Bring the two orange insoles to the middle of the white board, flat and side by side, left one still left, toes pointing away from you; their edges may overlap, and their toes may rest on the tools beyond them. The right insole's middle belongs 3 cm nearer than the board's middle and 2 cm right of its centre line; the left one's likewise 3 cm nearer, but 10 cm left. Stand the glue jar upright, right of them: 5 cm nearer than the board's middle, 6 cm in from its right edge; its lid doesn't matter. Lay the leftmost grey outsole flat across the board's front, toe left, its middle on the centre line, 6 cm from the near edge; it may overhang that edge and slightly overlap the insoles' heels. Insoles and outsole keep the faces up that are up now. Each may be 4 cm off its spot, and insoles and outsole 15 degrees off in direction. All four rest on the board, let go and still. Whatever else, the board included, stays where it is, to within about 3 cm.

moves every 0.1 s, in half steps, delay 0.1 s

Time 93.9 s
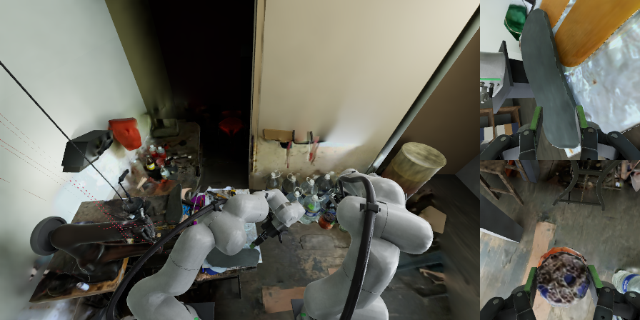C545 R625762389450585485470499596059e602637318 L519781358428559464530574561040e486675332

L553520541
L549502539
L544490536
R488500500 L525466532
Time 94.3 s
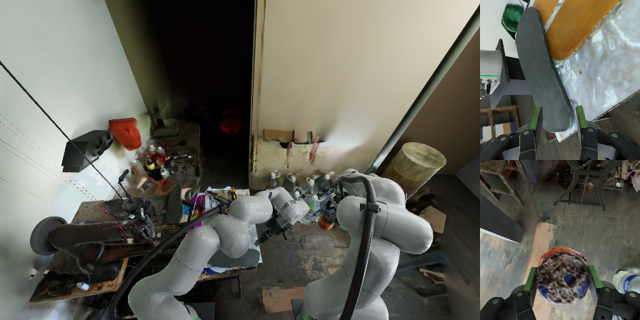C545 R625763388450585485471499596059e602637318 L525780362428560465531573561040e489680332

R476500502 L510448529503500502500
R476500502 L502460524
R454500503e497492482 L474460524505494496500
R434502505e492488479 L448460525506490490500
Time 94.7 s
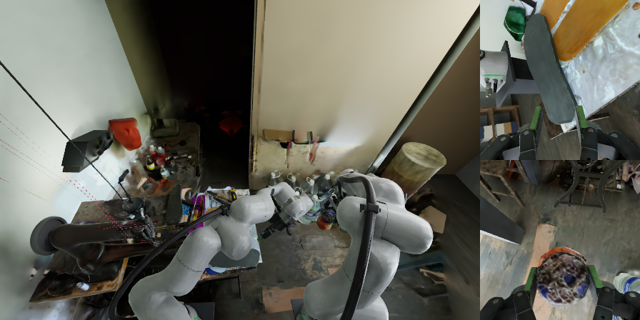C545 R622763388450585484470500595059e602636317 L528772364428560465531572562040e490679331

R428502504 L434464521504488489500
R418502500 L417466518506484482500
R412502499 L408470513507484481500
R406502502 L404472508508482479500
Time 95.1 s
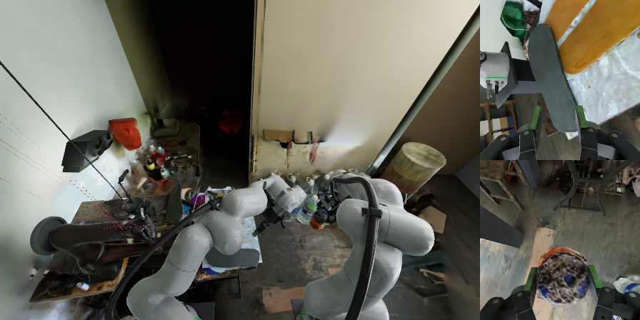C545 R611763389450585483469501595059e600635315 L520765369433565463531569565040e482669331

R422502505 L426482500508488484500
R416500508 L428482499509488482500
R412502510503504502490 L430482500509486482500
R401502510502506504490 L424480503511484478500
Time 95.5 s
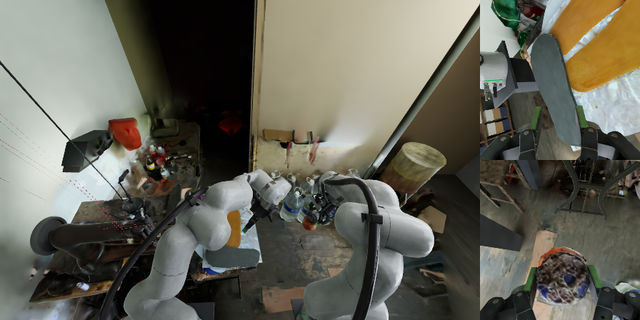C545 R600763388452586482468502595059e598633312 L508760371442571461531564570040e470655328

R417502511502504504490 L438486502509488482500
R415502510502504504490 L433482507509488482500
R412502510505506503490 L432478508510486480500
R402502511505506503490 L427476512511484478500
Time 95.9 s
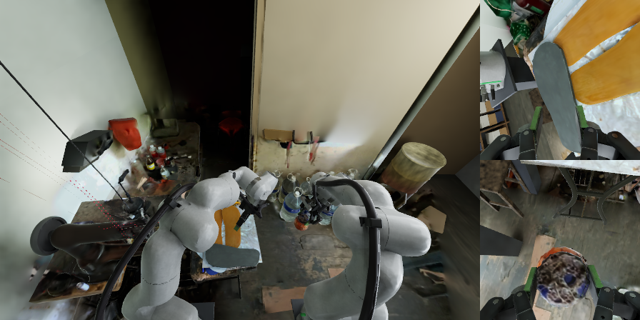C545 R588764388452586482468502595059e595632311 L497756372451577459532559574040e461646323

R418500509504506505490 L440482511509486482500
R413498509502506504490 L436478513509486482500
R410498509502506504490 L435478515510486480500
R401500510502506504490 L429476518511486478500
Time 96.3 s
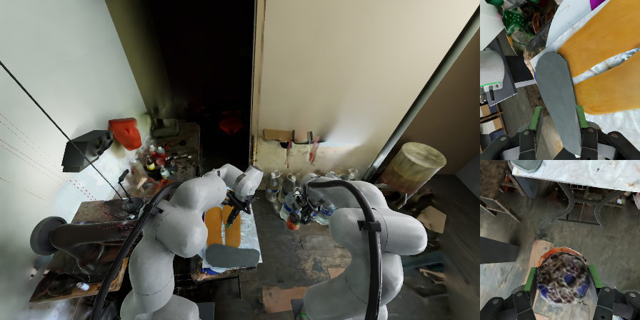C545 R576764389452586482468502595059e592632310 L486752374461582458530554578040e454639316

R418500509504506505490 L442480514510488483500
R413502509502504504490 L442478514511488481500
R412502508502506504490 L444476516511486481500
R401500510502506504490 L438474519512486479500
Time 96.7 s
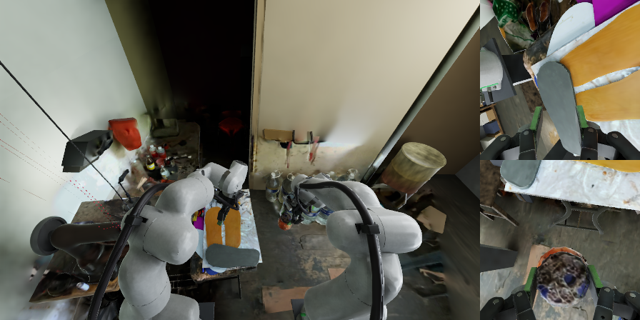C545 R564765389452586482468501595059e589632310 L476748376471586459529549582040e448634309

R418500509502506504490 L448480518510488483500
R413502509502504504490 L460484516508490486500
R410504509502506504490 L473490514509492489500
R401504510502506504490 L480494514508494491500
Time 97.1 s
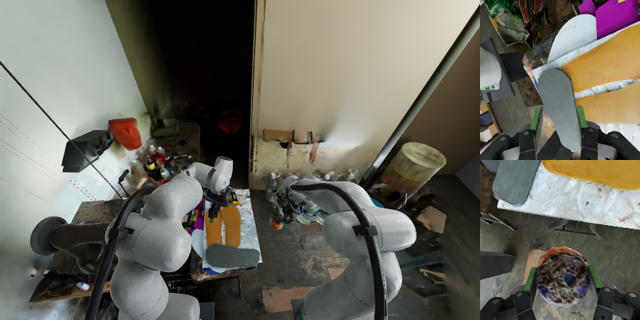C545 R552765389452586483468501595059e587632310 L467744377480590460527544586040e445632303

R417506511501506505490 L487498513507496492500
R414508511501504505490 L495500513506498494500
R411510512500506504490 L500502512505498496500
R400512515500506504490 L504502512
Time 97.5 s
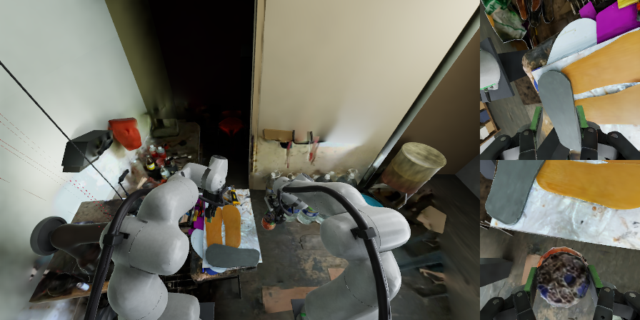C545 R541764389452586484468500595059e584632309 L464743378483591461527542587040e444631300

R415514517500506504490 L506504513
R409518520500504504490 L506504513
R406522525500504504490 L504502509
R403524526499504506490 L503502507
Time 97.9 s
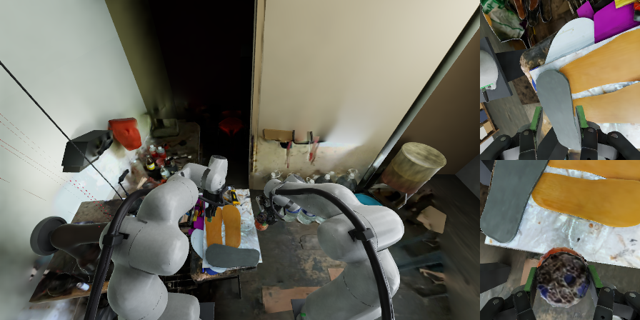C545 R530764388452586484468500595059e582632310 L464743379484591463527541587040e444631300

R407532526499506506490 L500502504
R420538524497506505490
R433542523497506505490
R452536522497504505490
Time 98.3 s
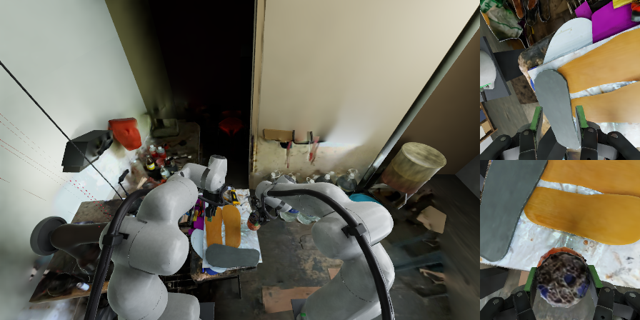C545 R520766388452586484468499595059e579634313 L464743379484592463527540588040e443631300

R461536523497504505490
R466534522500506504490
R467532520500506504490
R468532518500504504490
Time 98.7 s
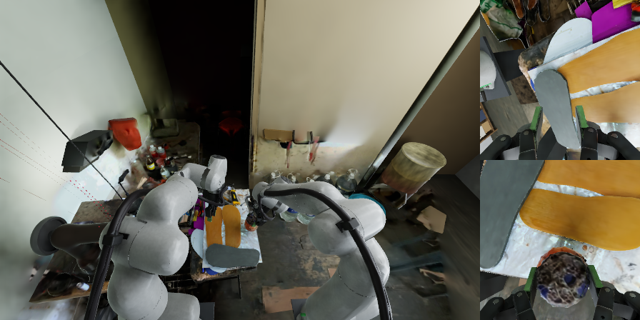C545 R517769389452586484468500595059e577636316 L464743379484592463527540588040e443631300

R470532515500504504490
R472534516499504506490
R474532517499504506490
R475528518500502504490
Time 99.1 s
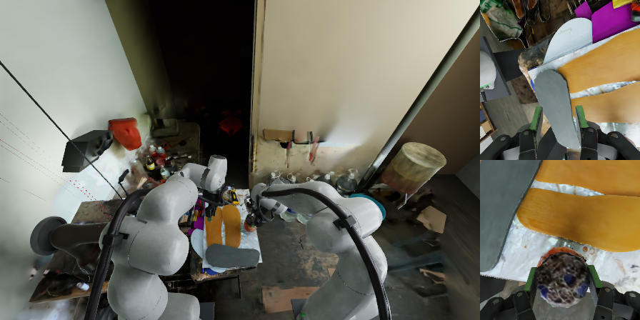C545 R516772388452586484469501595059e576636318 L464743379484592463527540588040e443631300

R477526519
R477522519501502505490
R478520517501502505490
R479518515501502505490
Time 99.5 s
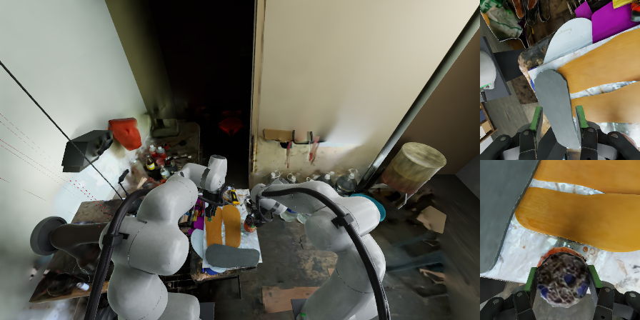C545 R515773389452586484470501595059e576637319 L464743379484592463527540588040e443631300

R479518515501502505490
R477516514501502505490
R482516515
R488514512
